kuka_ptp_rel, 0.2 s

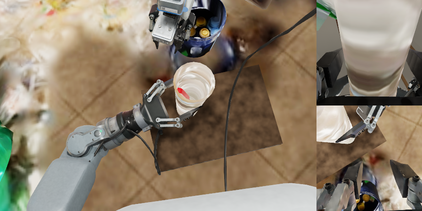R joints 38 69 -90 80 25 19 -69, 441 -37 365, -25 13 -96, 39 92 2, 40. L joints 63 -72 3 -69 143 43 -61, 342 -86 322, 24 -91 34, 97 26 1, 75. Camera 111 26 1202, 23 -3 -97, -13 -99 0

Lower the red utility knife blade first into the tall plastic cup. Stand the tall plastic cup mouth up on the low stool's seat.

R: GRIP(40.5)
L: PTP_REL {A1 0.15, A2 -1.38, A3 -1.60, A4 1.82, A5 0.34, A6 0.34, A7 -2.07}
L: GRIP(33.8)
